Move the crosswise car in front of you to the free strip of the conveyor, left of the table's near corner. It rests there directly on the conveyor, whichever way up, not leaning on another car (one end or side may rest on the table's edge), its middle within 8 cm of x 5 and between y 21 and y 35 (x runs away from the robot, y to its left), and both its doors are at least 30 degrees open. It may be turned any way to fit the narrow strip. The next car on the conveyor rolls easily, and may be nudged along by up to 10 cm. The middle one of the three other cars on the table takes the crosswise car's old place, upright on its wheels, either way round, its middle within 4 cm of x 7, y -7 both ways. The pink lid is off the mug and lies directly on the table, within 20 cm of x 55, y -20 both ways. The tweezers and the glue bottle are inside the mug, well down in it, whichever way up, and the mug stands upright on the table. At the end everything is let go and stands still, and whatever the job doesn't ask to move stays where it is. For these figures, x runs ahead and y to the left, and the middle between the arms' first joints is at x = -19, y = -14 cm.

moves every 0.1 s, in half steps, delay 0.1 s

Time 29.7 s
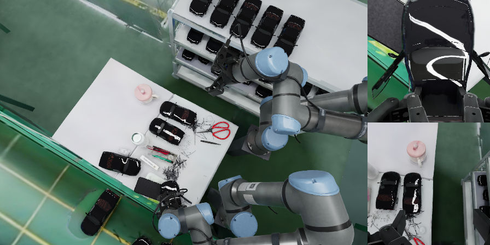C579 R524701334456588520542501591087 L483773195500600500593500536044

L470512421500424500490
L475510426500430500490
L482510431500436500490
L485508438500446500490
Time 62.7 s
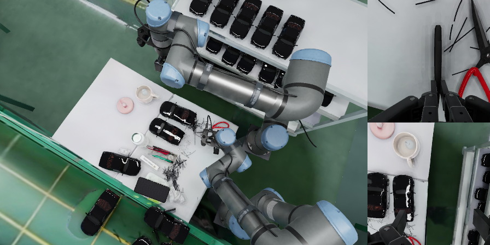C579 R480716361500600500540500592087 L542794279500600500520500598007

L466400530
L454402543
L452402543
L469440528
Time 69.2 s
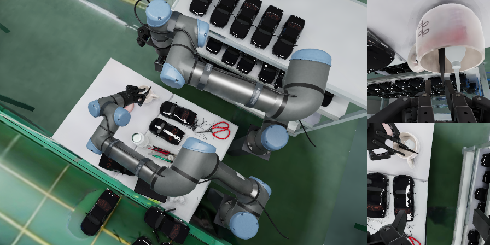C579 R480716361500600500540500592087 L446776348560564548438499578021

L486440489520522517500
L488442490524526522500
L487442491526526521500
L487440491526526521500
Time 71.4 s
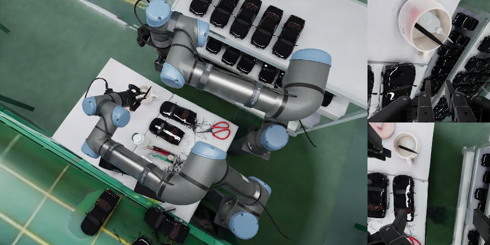C579 R480716361500600500540500592087 L448764337553576538509451586021

L525518456517554539500
L526518454515558539500
L525516452513560540500
L525516450512560539500
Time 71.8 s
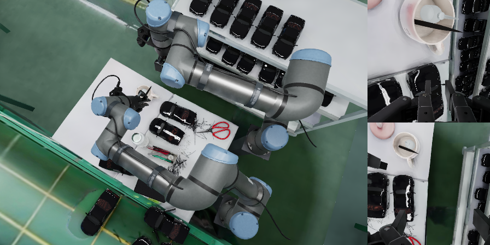C579 R480716361500600500540500592087 L453769328544586527554451568021

L524516448512562539500
L523514447511564537500
L523514447509564536500
L523512447505564533500
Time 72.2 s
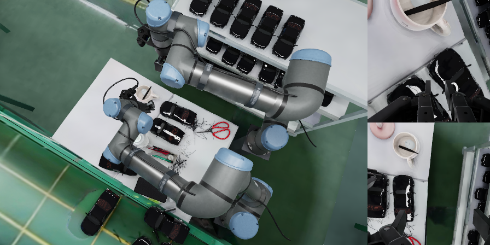C579 R480716361500600500540500592087 L456772319533592520583462541021

L523512447502562532500
L520508446502560530500
L518508447500558527500
L517506449499556525500
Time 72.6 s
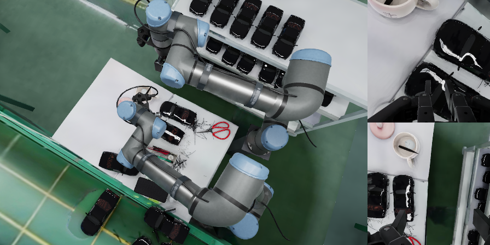C579 R480716361500600500540500592087 L461775308518598510598482499021

L517506454497552521500
L517502456496548520500
L515502462495542518500
L512500465494538516500
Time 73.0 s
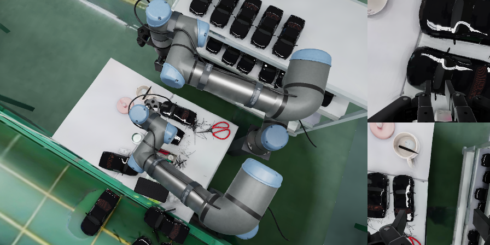C579 R480716361500600500540500592087 L463776300508600503595494468021

L510500471495532513500
L508498476496526511500
L507500483499518507500
L506498490500510504500
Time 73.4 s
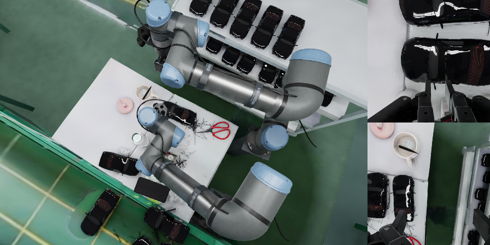C579 R480716361500600500540500592087 L465776295501600500589499454021

L503498496
hold
hold
hold
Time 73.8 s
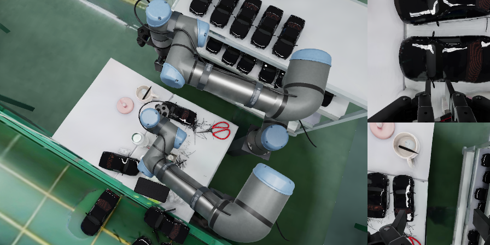C579 R480716361500600500540500592087 L465776294500600500587500451021

hold
L496506493493500504500
L491516487486500507500
L489524483480500510500
L488524484483500511500
L488522484483500511500
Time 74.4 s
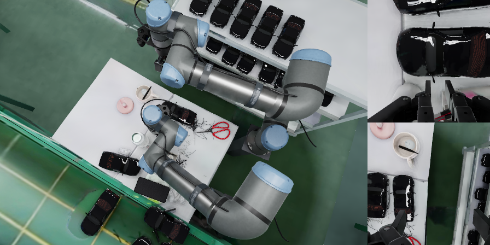C579 R480716361500600500540500592087 L464779292496600492587500451021

L488524484482500509500
L489526483482500509500
L489524483482500509500
L489524483483500511500
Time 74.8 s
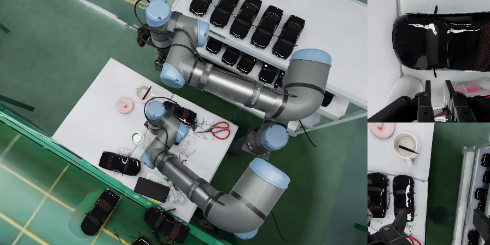C579 R480716361500600500540500592087 L461783289489598481587500451021

L491528482482498509500
L492528488486498507500
L495530489491500504500
L496530497
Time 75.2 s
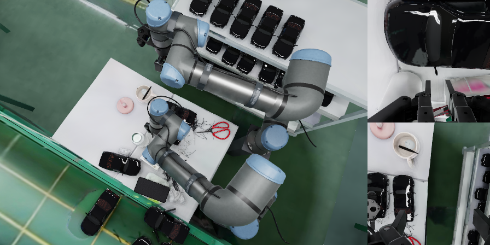C579 R480716361500600500540500592087 L460787286484594471588500452021

L499532498
L502528499
L502520499
L502512499
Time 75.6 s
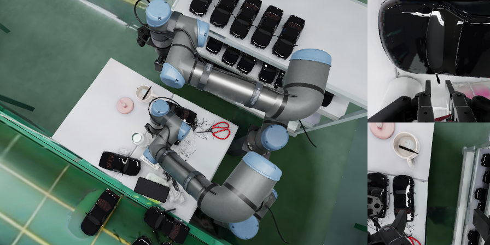C579 R480716361500600500540500592087 L459792286483594471587500451021

L500508500
L502504499499500498478
L502502499500500500478
L500502500500500500480
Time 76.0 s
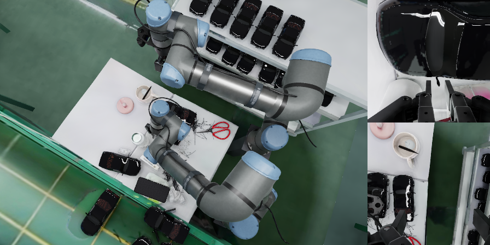C579 R480716361500600500540500592087 L459793286484594470587500451012

L500500500500500500495
L497500499497512499495
L496500500498526501495
L494500501500534500495
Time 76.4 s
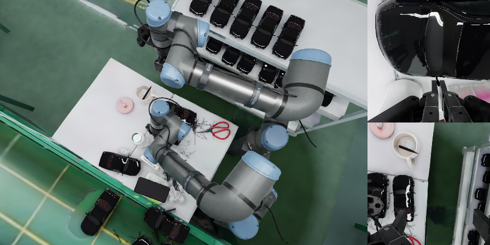C579 R480716361500600500540500592087 L459793286482594471585500447005

L496500500500534500495
L496500500500534500495
L494500501500536500495
L496500500500536500494
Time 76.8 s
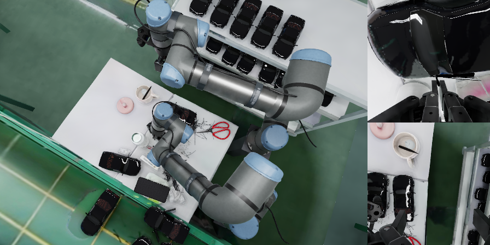C579 R480716361500600500540500592087 L458793286475594476569500428005

L495500503500536500495
L498500501500522500495
L500500500500508500495
L502500499502500499514
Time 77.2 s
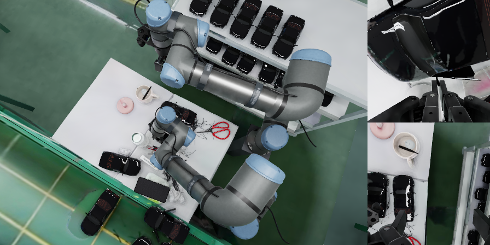C579 R480716361500600500540500592087 L457793286472594480557500418005

L500498500502500499512
L500498500500500500512
hold
L501476502500500500540
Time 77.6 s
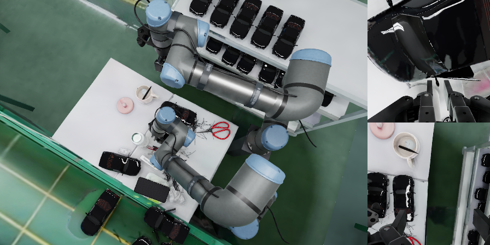C579 R480716361500600500540500592087 L457793286472594480558500418017

L502456504502502499540
L508454507502516495540
L514470511499532489540
L523484515499542485540
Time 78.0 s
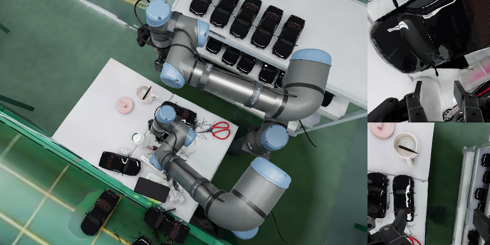C579 R480716361500600500540500592087 L458787287473595482553499415051

L525486515500544487529
L523484515502542486515
L523486515502542486500
L524486517501542484500
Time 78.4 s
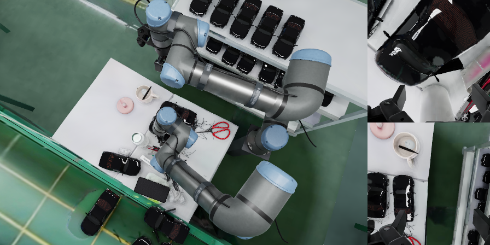C579 R480716361500600500540500592087 L463784290478597489527496404086

L523484515500542487500
L516488510500526491500
L513490509501524493500
L512490512501524493500
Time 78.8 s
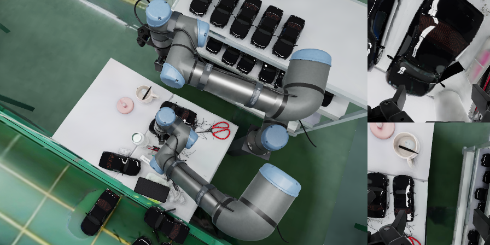C579 R480716361500600500540500592087 L466782292484598494504495400087

L514488511500528491500
L513488509501524493500
L513490509501524493500
L512490510501524493500
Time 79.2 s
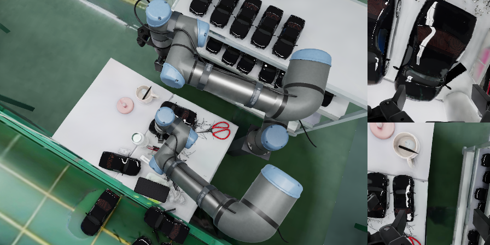C579 R480716361500600500540500592087 L469780294488599497488495401087

L511494508501520493500
L510492506501518493500
L507492505500516496500
L507492505500514496500
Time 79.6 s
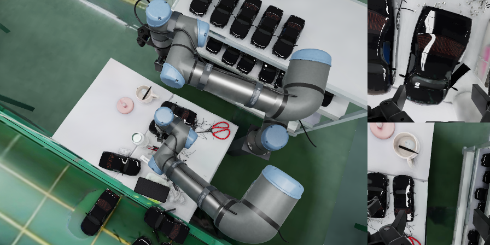C579 R480716361500600500540500592087 L471779296492600499473497404087

L507494505500512496500
L507494505500512496500
L504494505500512496500
L504496505501510497500
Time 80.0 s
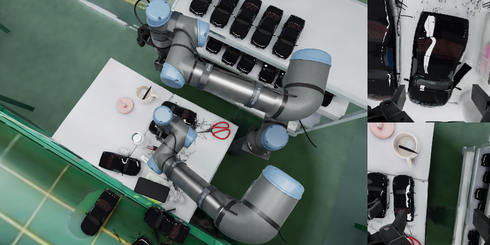C579 R480716361500600500540500592087 L473778297495600499466497406087

L504496505501508497500
L504496503501508497500
L505496502499508498500
L504496503499508498500
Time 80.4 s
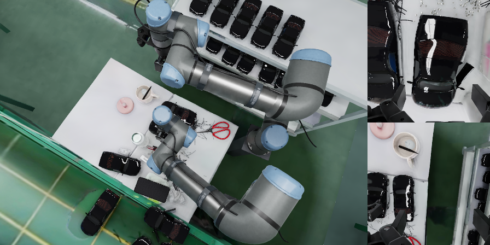C579 R480716361500600500540500592087 L473778297497600500462498408087

L504496503499506498500
L504496505501506497500
L504498505501506497500
L504498503501508497500
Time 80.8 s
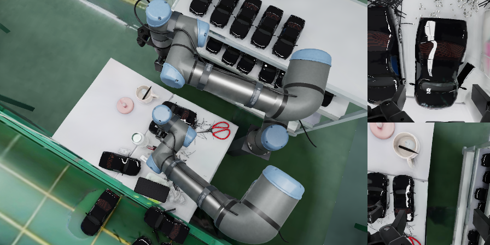C579 R480716361500600500540500592087 L474777298498600500457499410087

L504496503501508497500
L504498503501508497500
L504496503499506498500
L502496504499506498500
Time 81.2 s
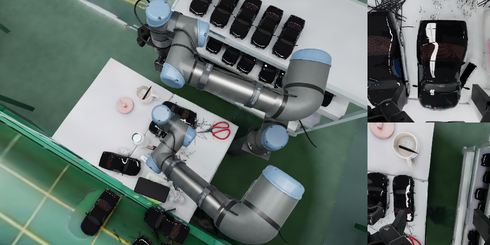C579 R480716361500600500540500592087 L475777298500600500453500412087

hold
hold
hold
hold
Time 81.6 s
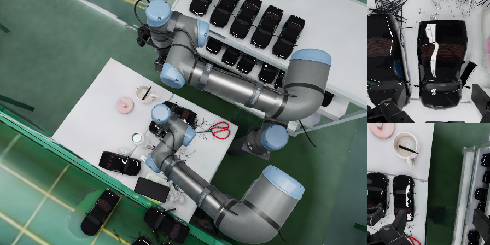C579 R480716361500600500540500592087 L475776299500600500451500413087

L500514500
L499524498
L501534497
L501534497
L501534497
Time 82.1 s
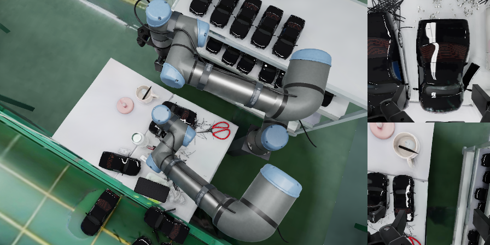C579 R480716361500600500540500592087 L475780298500600500451500413087

L501534497
L501534497
L499534498
L499534498
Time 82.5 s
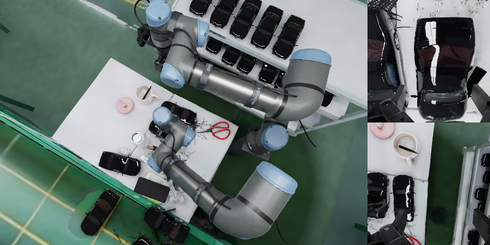C579 R480716361500600500540500592087 L475786298500600500451500413087

L501534497
L502534499
L502534499
L502528499
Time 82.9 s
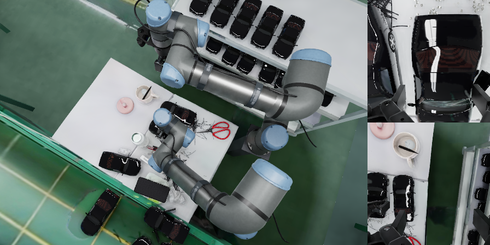C579 R480716361500600500540500592087 L475792298500600500451500413087

L501520497
L502510499
L500506500
L502502499500500500460
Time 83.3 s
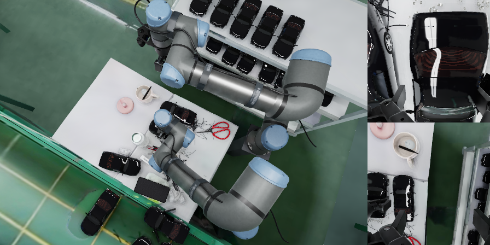C579 R480716361500600500540500592087 L475795298500600500451500413087

L502502499500500500460
L500500500500500500460
L499500498500500500460
L499500498500500500460
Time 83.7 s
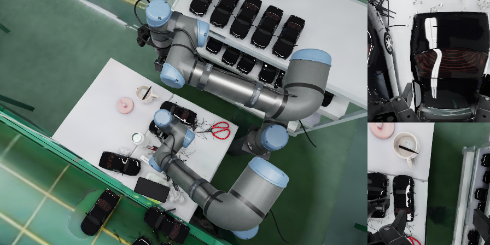C579 R480716361500600500540500592087 L475795298500600500451500413070

L499500498500500500460
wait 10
L500490500
L500482500
L500450500
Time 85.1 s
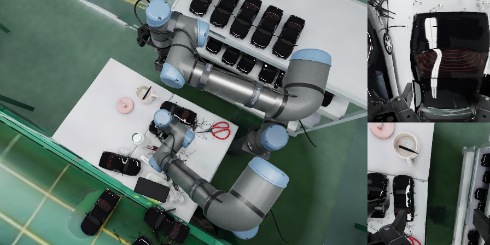C579 R480716361500600500540500592087 L475794298501600499451500413070

L498422501
L522410489501512502490
L545418478501524502490
L571428468501536502490
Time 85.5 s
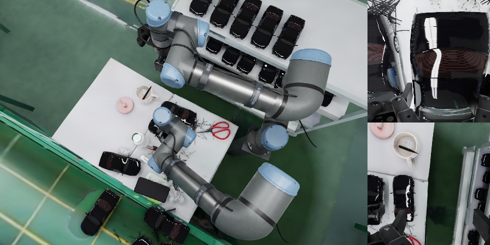C579 R480716361500600500540500592087 L478782297500600499448500415070

L578430464502538499490
L584432461500540500490
L582432462500540500490
L582434462500542500490
